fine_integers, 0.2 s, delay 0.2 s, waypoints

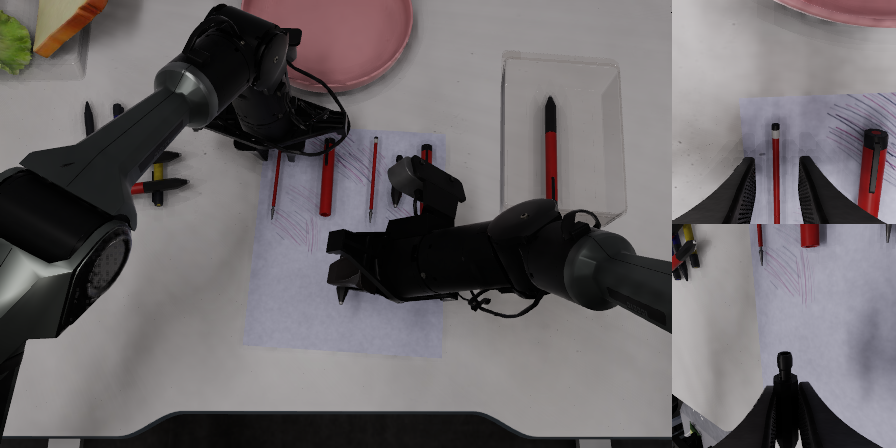R 265 -16 71, 13 68 -72, -7 -72 -69, 12. L 430 60 21, 5 -7 -100, -7 -99 7, 24. Camera -2 -4 864, 37 0 -93, 1 -100 0
26458,-1563,7070,-23738,1462,-1267,1173,43045,5999,2112,30657,-1067,853,2417

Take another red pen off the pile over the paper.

27166,-1396,7323,-23737,1403,-1288,0,43268,10092,6635,30791,3222,1240,2524
